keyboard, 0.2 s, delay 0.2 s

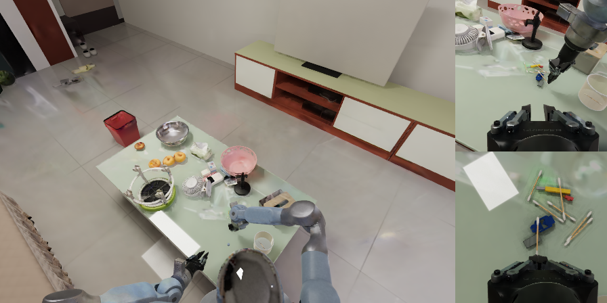R 32 1353 640, -5 98 18, 96 0 29, 1. L -122 1213 458, 38 58 72, 92 -19 -34, 22. Camera 1387, -1 73 69, 100 1 0

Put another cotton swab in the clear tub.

R> d35 r30 s20 k4 q3 l2 x1
